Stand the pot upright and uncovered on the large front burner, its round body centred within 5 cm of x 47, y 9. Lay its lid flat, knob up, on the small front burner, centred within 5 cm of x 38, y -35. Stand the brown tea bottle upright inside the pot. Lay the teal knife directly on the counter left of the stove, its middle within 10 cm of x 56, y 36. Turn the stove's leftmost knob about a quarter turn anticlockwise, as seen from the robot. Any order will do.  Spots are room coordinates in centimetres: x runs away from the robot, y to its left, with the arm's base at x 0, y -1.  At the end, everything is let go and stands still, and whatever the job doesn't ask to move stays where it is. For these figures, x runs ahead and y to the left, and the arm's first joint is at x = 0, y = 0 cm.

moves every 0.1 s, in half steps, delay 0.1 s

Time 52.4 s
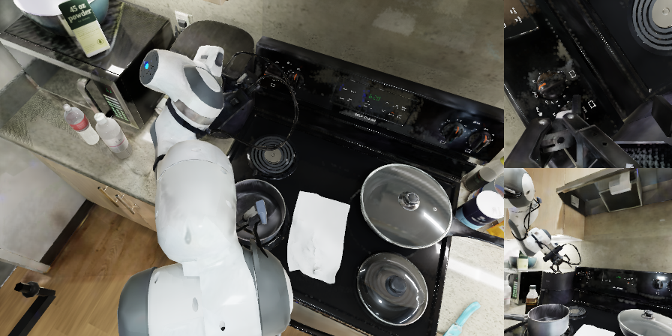C562 R497682399555576534427563474071e486611262

R385530451463498542500e483512511
R379524451464494543500e483510511
R376518451465490541500e484510510
R378512453469488540500e485508508
R384506455472486537500e485508508
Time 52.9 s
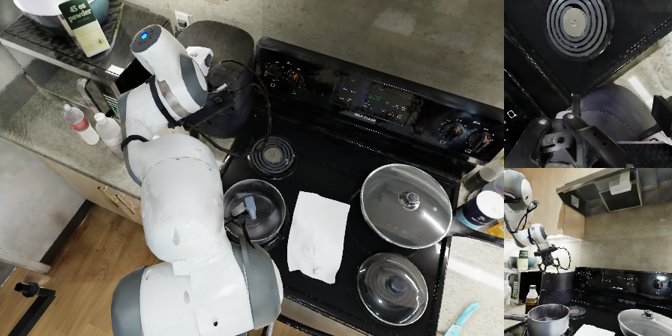C562 R474688390528595516413532462071e483612263

R390500457476484535500e488508508
R400494461479484532500e489506507
R413492464481486529500e491506505
R428490468484488523500e492506506
R444490477487490515500e493506505
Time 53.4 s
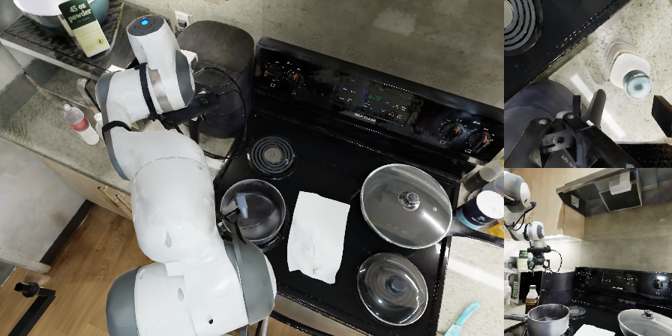C562 R454689383505600504412506453071e481613264

R463492485492492509500e493504505
R479494490495494503500e496504505
R491494492496494502500
R495494493
R498494493
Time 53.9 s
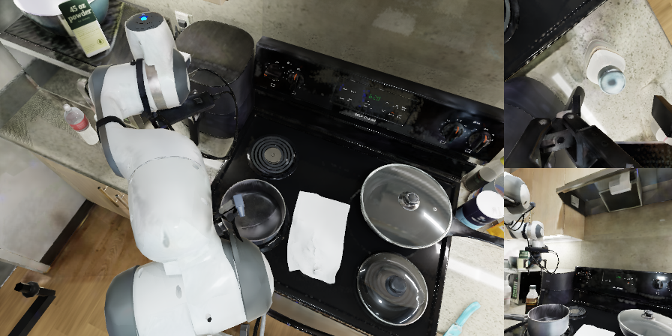C562 R450688381500600502413501450071e480614264

R499494494
R499496494
R501496496
hold
hold
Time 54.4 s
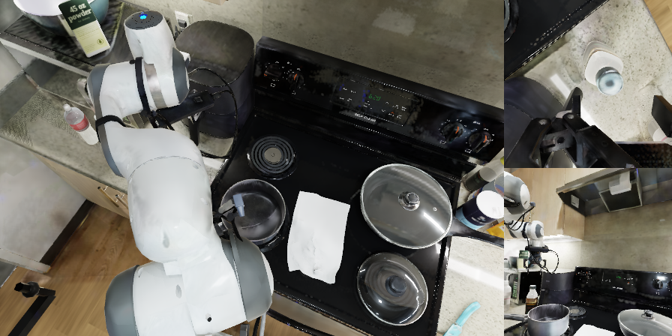C562 R450688381501600501414501449071e480614265

hold
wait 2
R496526502
R491552505
R486578507500502500495
R485588508503502500495
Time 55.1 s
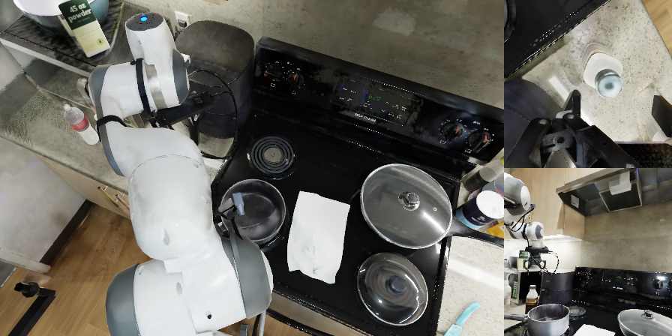C562 R449692381501600499414500449070e480615266

R489574507
R492562504
R494550501506502499500
R496542499506502499500
R497532497506502499500
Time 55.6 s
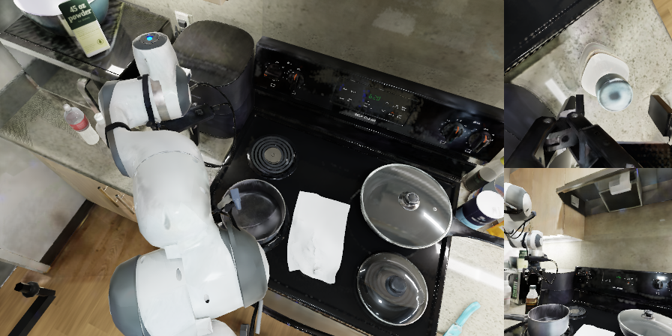C562 R448705382501600498414500448065e479618269

R498528499506504499500
R498524499506504499500
R498524499506504499500
R498526499506504499500
R500526497506504499500
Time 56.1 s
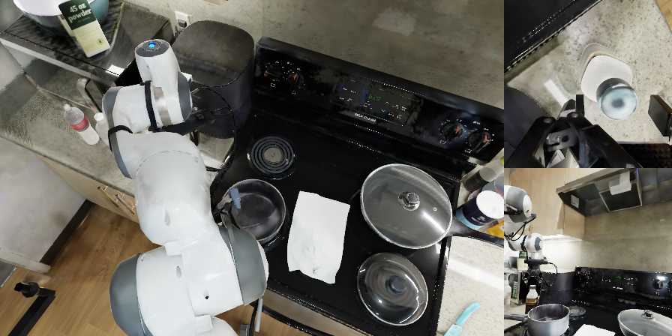C562 R448708382501600498414500448065e479619270

R500526497506504499500
R500520497506504499500
R498514499506504499500
R498508499506504499500
R498506499506504499500
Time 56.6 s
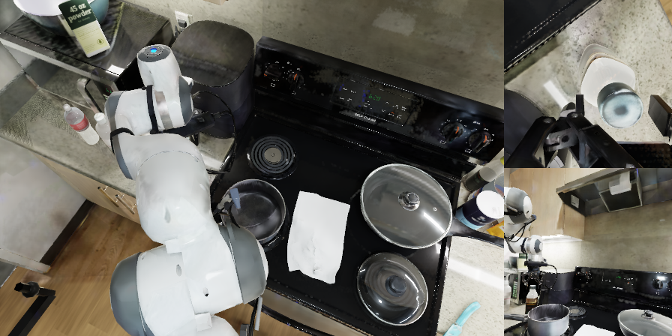C562 R448711382501600498414499448065e479619270

R498506499506504499500
R498506499506504499500
R500504497
R501500493
R501496493
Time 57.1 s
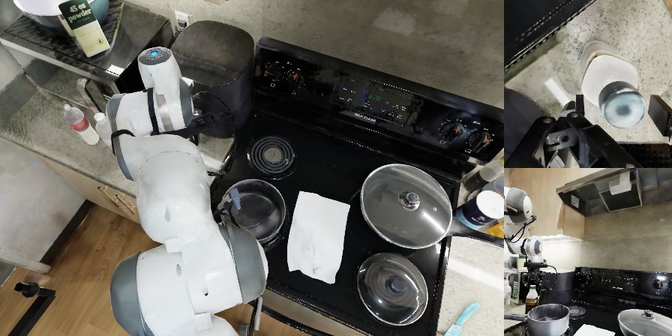C562 R447713383500600500414500449065e479619270

R502492491
R504492493
R505494497
R506498499
R506500502
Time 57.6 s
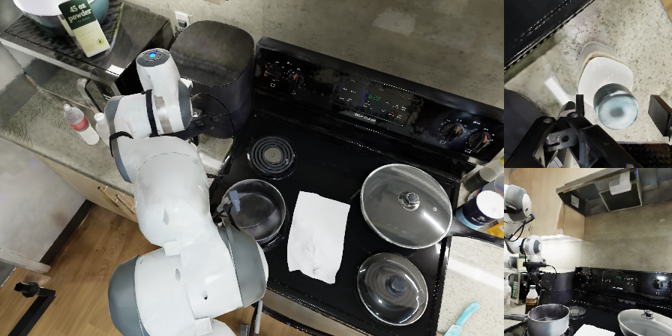C562 R447711381500600501413500450065e479618269

R503502503
R503502503
hold
hold
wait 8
R499502502500498500460
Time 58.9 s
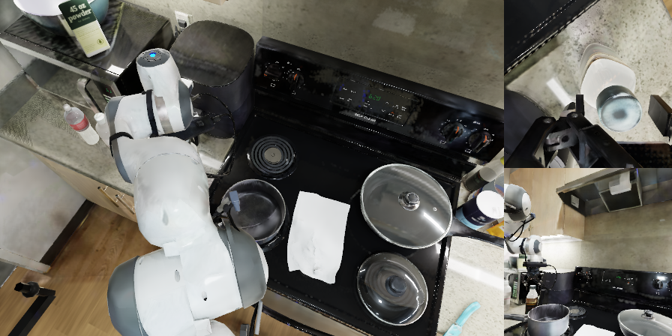C562 R448711381501600501414501450065e479618268

R499502502500498500460
R499502502500498500460
R499502502500498500460
R499502502500498500460
R499502502500500500462
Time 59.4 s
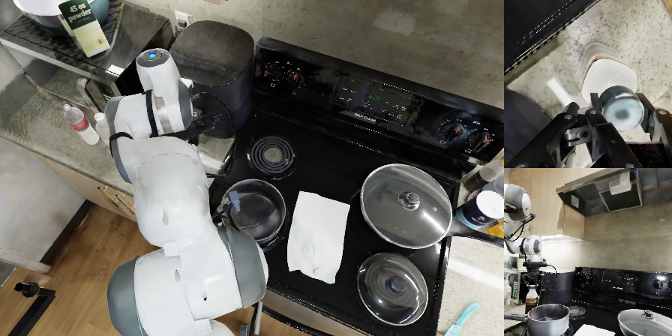C562 R448711381501600501414501450038e479618268

R499502502500500500462
R499502502500500500462
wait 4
R499472502
R499444502
R508400494
R517358486
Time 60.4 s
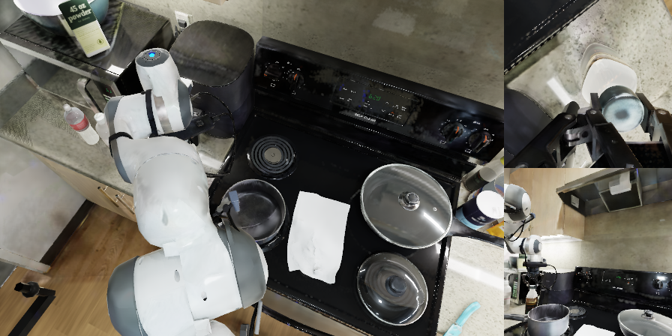C562 R447710382501600501414501449038e479617267

R534328469
R532356464
R541356454
R552362441
R565356432
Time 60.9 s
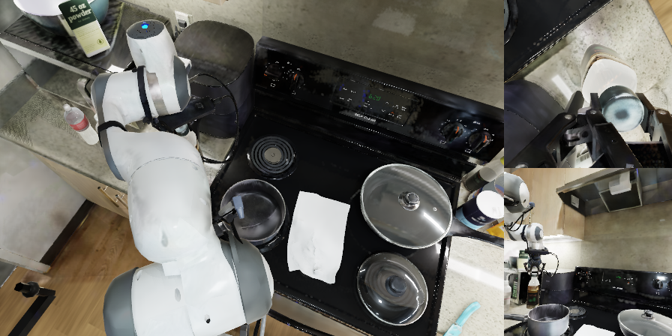C562 R452688379502600502414502449038e481612262

R554384441
R557402435
R556420430
R564430420
R552444429
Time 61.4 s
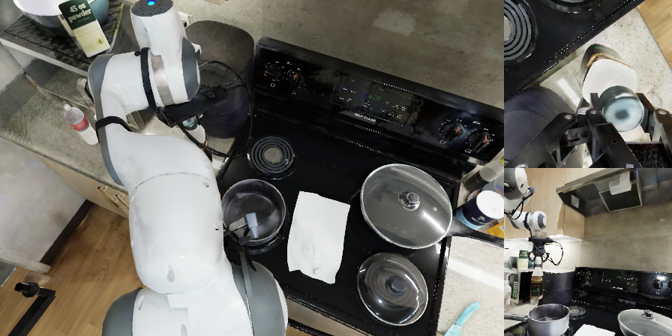C562 R461674372502600502414503449038e485607254

R557450423
R561456415
R570460404
R555462418
R558466415
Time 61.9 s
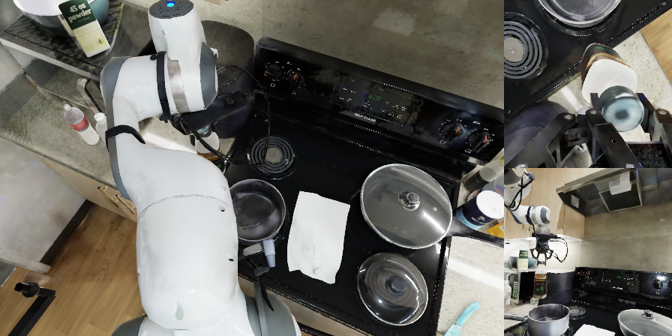C562 R472670363502600500414502450038e488602245

R560470412
R567476407
R554476423
R557476423
R560476422506500502490
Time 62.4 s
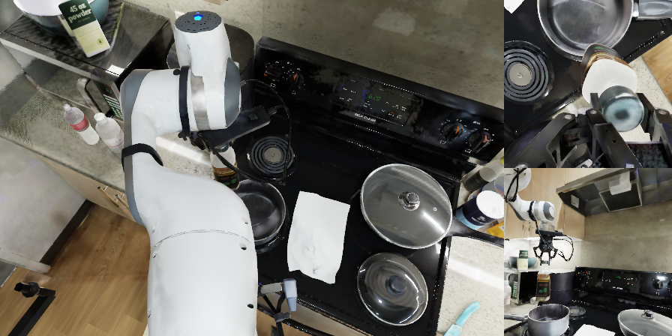C562 R483669351502600498414501450038e492598233

R561478424506500502490
R564480423506500502490
R563480425506498502490
R558492428507498501490
R554502433507500501490
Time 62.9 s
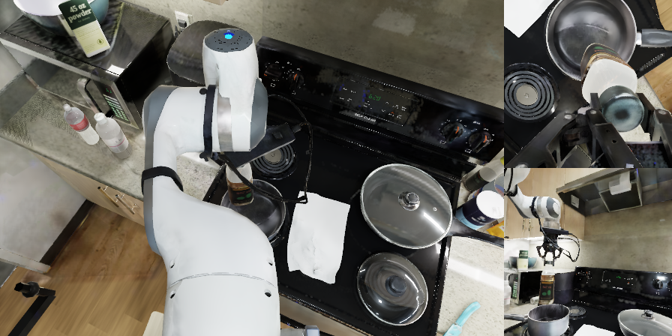C562 R494669342501600498414500449038e494597224

R542520441507500501490
R534534450507500501490
R522550461507500501490
R513558472506500499490
R508560478
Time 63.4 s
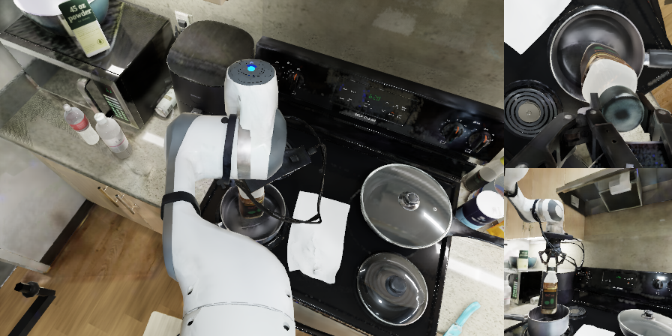C562 R499679335500600498414499450038e496596218

R506552484
R506540487506500499490
R506530492
R508512494
R508506496
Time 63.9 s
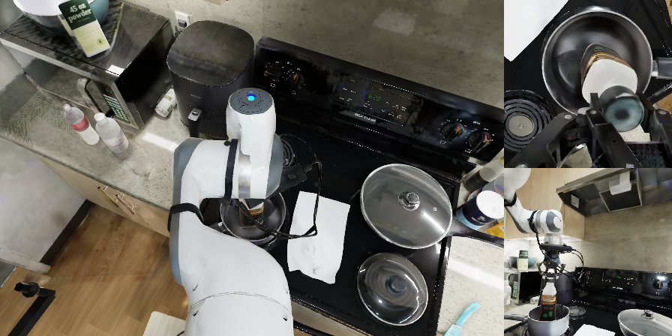C562 R499691333500600499414500449038e496596218

R508502499
R508502499
R508500499
R508500499
R508500499
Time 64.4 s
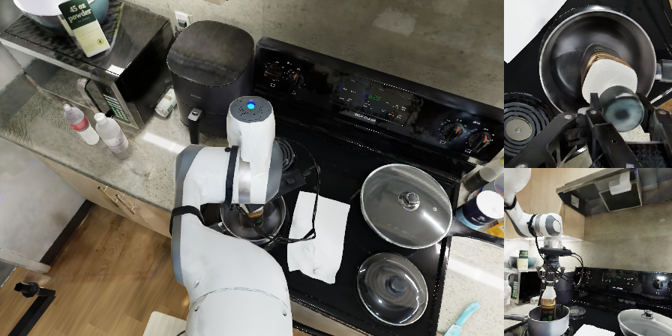C562 R499694333500600499414500449038e496596218

R508504499
R508504499
R508504499
R508504499
R508504499
R508504496
R507504495
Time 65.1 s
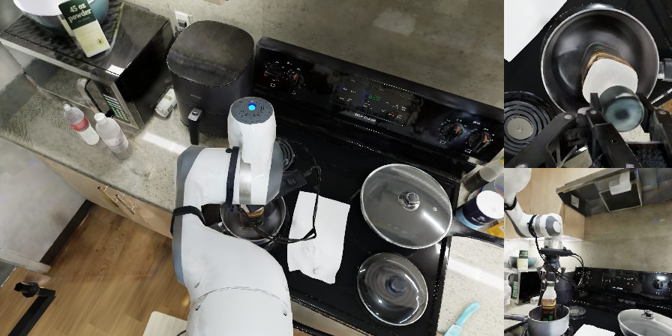C562 R500694334500600500414501449038e496596218

R505504494
R504504493
R502504494
R502504494501500498529
R504504495501500498529
R502504494500500500529
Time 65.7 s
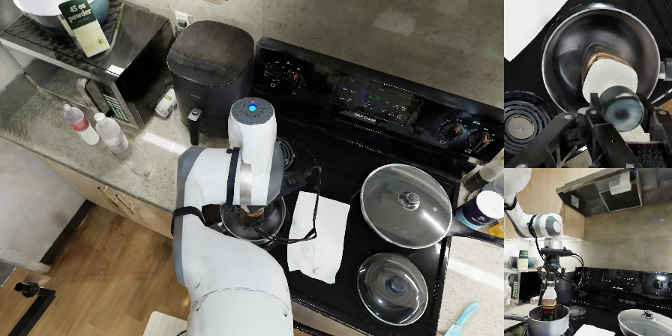C562 R500695334501600501414501449045e496596218

R504502493500500500522
R501498493500500500514
R499494494500500500505
R498494496
R497494495
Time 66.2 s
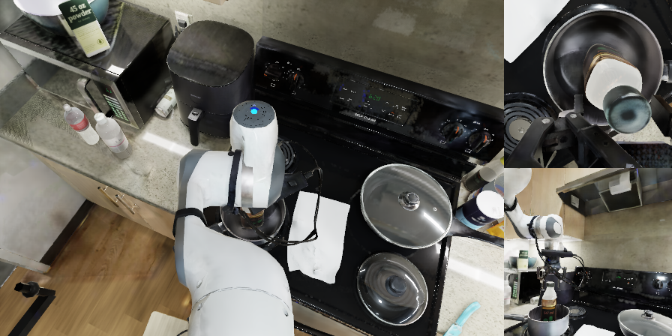C562 R501696334501600501414501450067e496596218

R498494496
R498496496
R498498496
R498500496
hold
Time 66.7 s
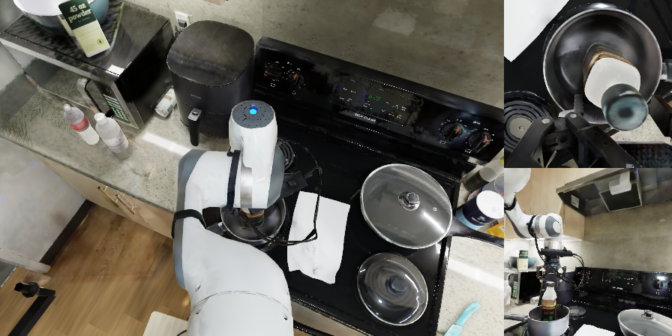C562 R500695333501600502414501449067e496596217

R500480497
R500458497
R504428498
R507402501
R512402502500500500492
R514414502498500499492
R512446502498500499494
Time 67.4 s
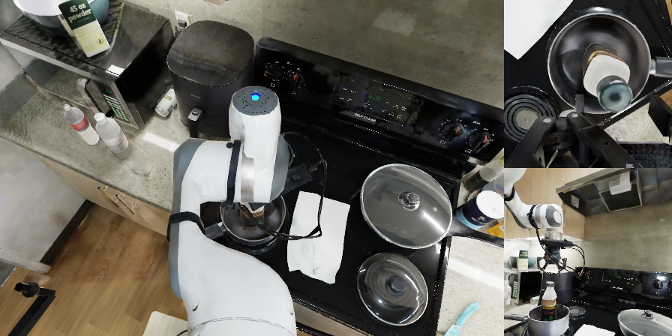C562 R501681332500600502414501450058e496596213

R509472505
R505490507
R504496508
R504498508
R504498508
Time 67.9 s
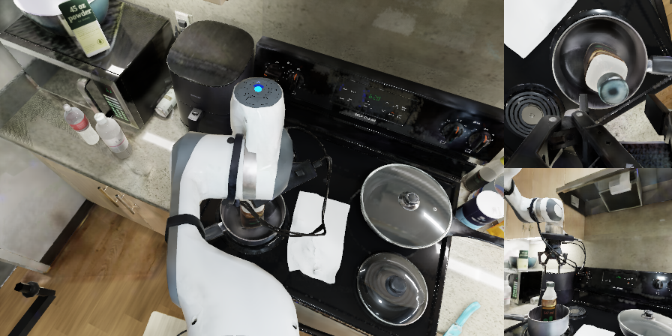C562 R502678332501600503414502450059e496596211

R504498508
R502498510
R501500508
R502502507
R500502503
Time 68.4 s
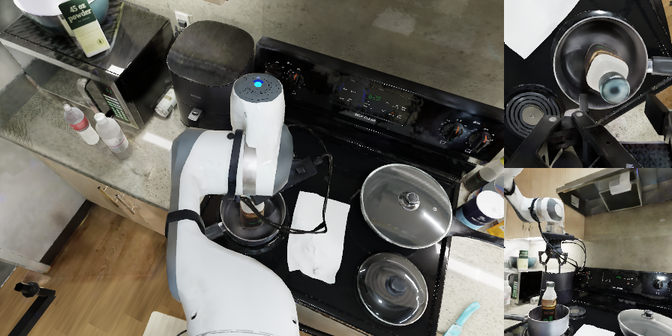C562 R502677333501600501414502449059e496596213

hold
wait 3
R507500501e500500500
R530504504500508500500e499500507
R565510513500518500500e498500522
R610518521500530500500e498500537
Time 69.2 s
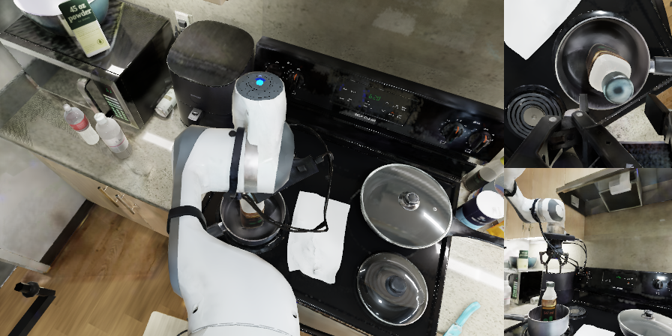C562 R507678333501600501412501453059e496596216

R653528526500540497500e501502555
R690540529500550497500e508504572
R724550523503558497500e519506584
R751560509503564497500e534512591
R771568484503570497500e551516589
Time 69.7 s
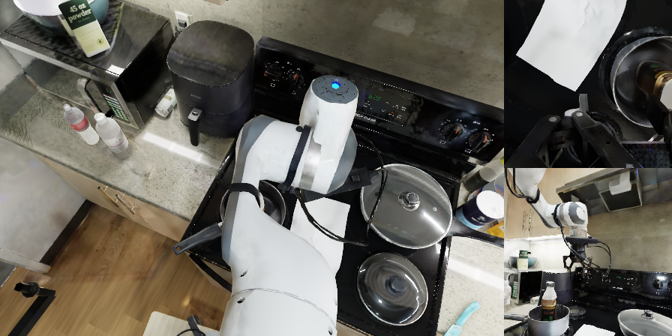C562 R542684333503600499402502479059e499597223

R783574458501576498500e569522586
R699554471503556500500e554518563
R701558449504556498500e566522555
R712562424506562499500e580528541
R744574380508572499500e601534529
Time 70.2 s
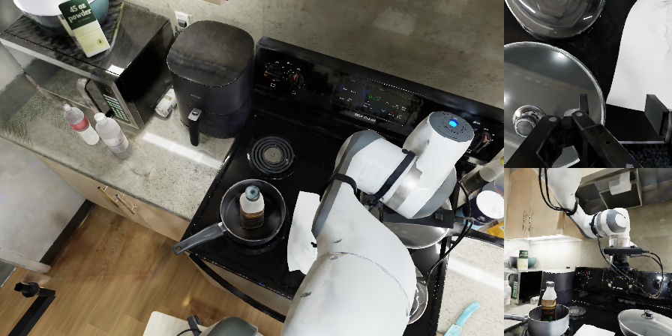C562 R588695319503600496402504517059e510600234

R685560407507554501500e583528520
R683566387507556501500e590532510
R672570375510556501500e594536500
R678574349511562499500e600540487
R672578329511562499500e600542474
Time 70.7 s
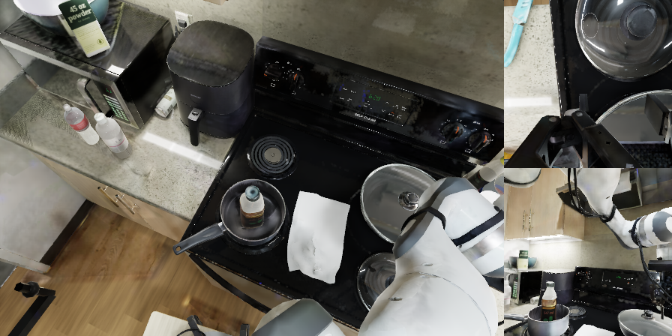C562 R626707289501600495414504551059e525606235

R650574331508558499500e594542466
R618564359508550499500e579538465
R586550400510540498500e561532470
R556532448508528496500e541522479
R533516491508518496500e522512490
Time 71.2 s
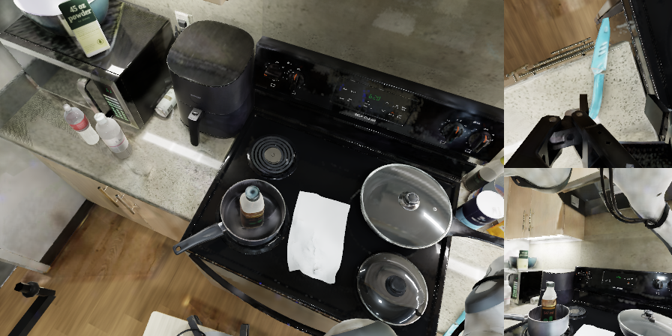C562 R647719256499600496432502573059e538611230

R517506517507512495500
R511500527507508495500
R508500525507508495500
R507502519507506495500
R507502516507506495500
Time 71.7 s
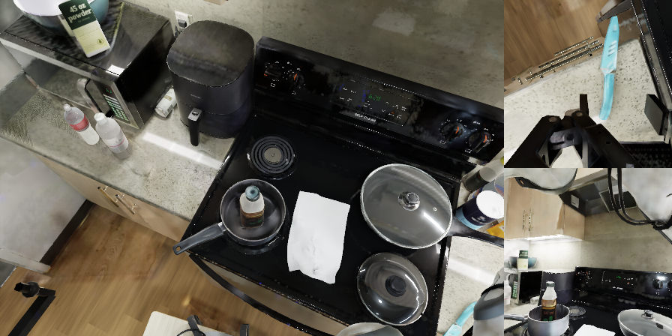C562 R649719256500600498434502575059e541613229

R505504512505506497500
R502504507
R499504502
hold
hold
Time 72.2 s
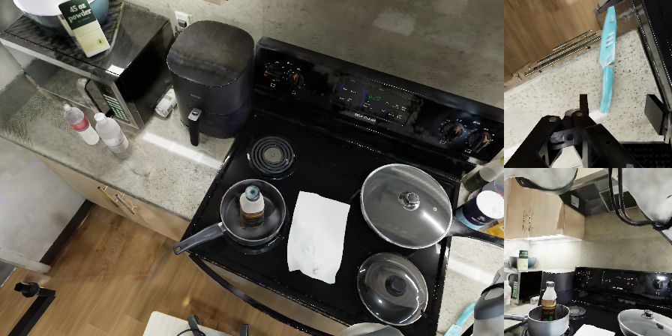C562 R650720258501600500436501577059e541613229

R496500499
R494500501
R496500499
R496498499
R497498500
R497496500
R498496499
R498496499
R498496499
R498496499
R498496499
R498496499
hold
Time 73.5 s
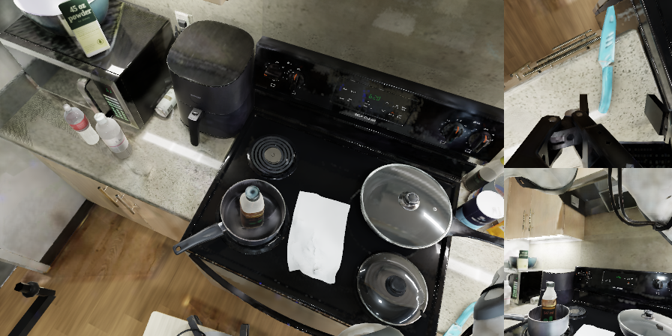C562 R650720258501600500436501577059e541613228

hold
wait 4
R501528506
R504554511
R507580519500498500492
R515600526500496500492
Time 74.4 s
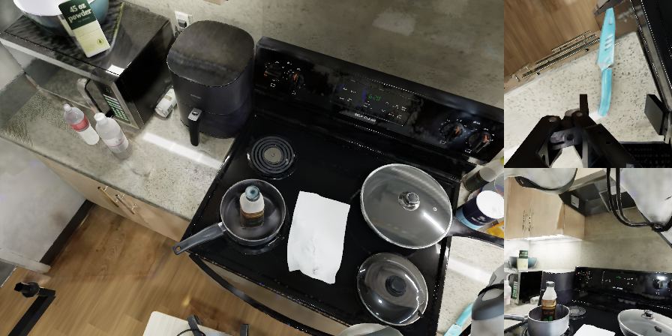C562 R649723258501600500436501576057e542614229

R520610529500496500493
R524612531500496500495
R524608528498498499495
R525596526
R523582522
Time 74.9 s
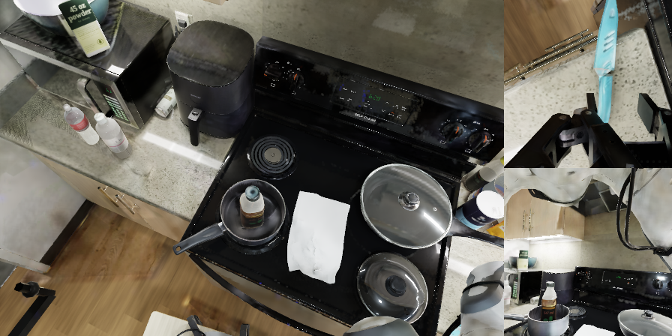C562 R649742262500600500434500575045e548619231

R524568518
R525556513498498499500
R527544512
R527538512
R525534511
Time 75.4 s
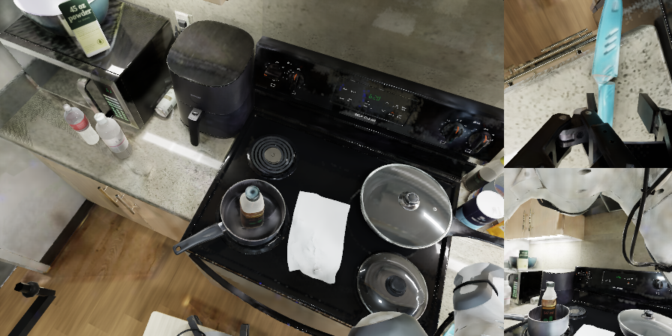C562 R649751263500600500434500575045e552624233

R525534511
R522534511
R522536511
R522536511
R522532511
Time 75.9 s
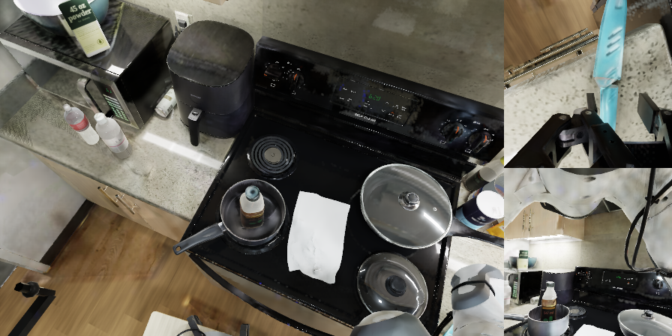C562 R649754263500600500434500575045e553625233

R524526509
R524520509
R524516509
R521514510
R521514510
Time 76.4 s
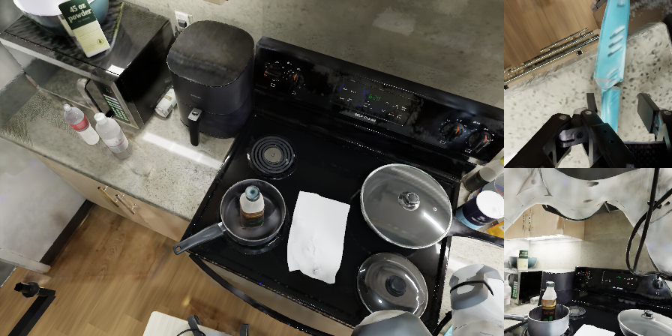C562 R650755263500600500434500575045e554627234

R518514507
R513512503
R507508501
R504502498
hold
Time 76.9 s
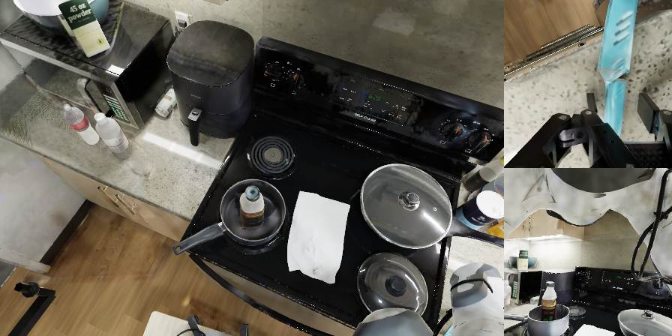C562 R652758264501600500433501574045e556629234

R497494497
R495496496
R494496498
R494496498
R494496498
R494496498
R494496498
R494496498
R494498498
R494498498
R494496498
R494496498
R495498496
R495498496
R495498496
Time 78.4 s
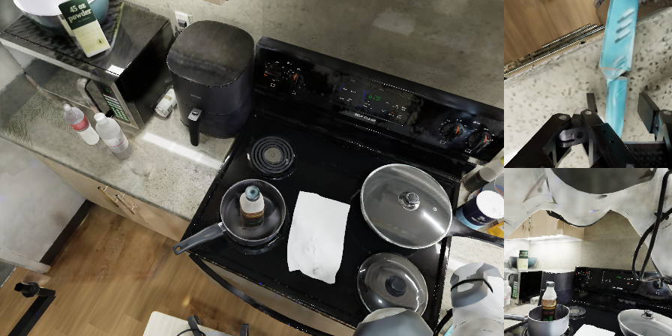C562 R652757264501600500434501575045e556629234

R497498497
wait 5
R502506501
R502512501
R502516501
R502520501
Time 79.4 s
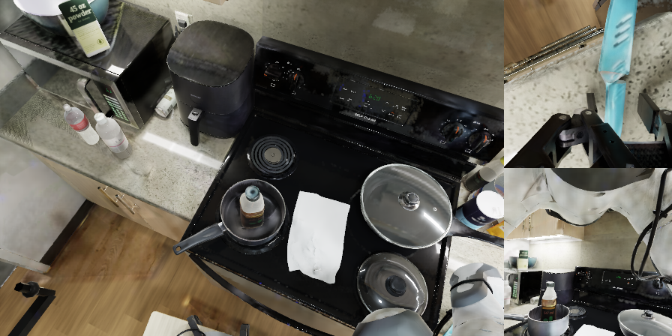C562 R651757264501600499434501575045e556629234

R504522501
R509526502
R509530502
R509534502
R509540502
R509544502
R500500500
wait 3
R502500501500500500460
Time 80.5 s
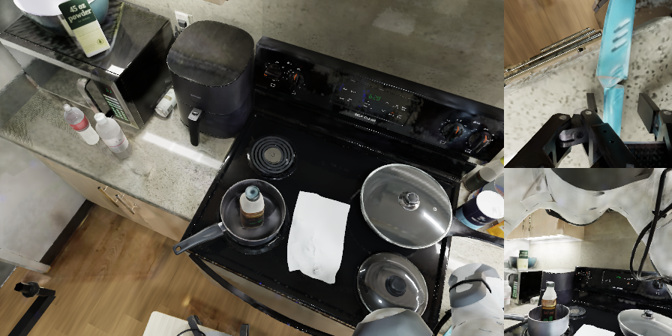C562 R651758264500600499434501575045e555628234

R503500500500500500460
R503502503500500500460
R502504501500500500466
R500504503500500500475
R502504501500500500482
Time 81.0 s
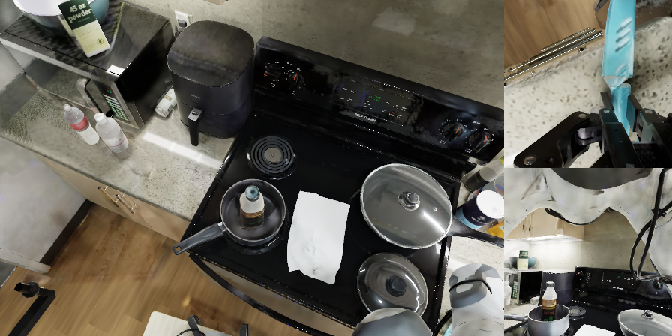C562 R651757264500600499434501575018e555628234

R502504501500500500482
R502504501500500500482
R502504501
R502504501
R502504501
R502504501
R500476503
R499446502
R499400502
R497358500
R492328501
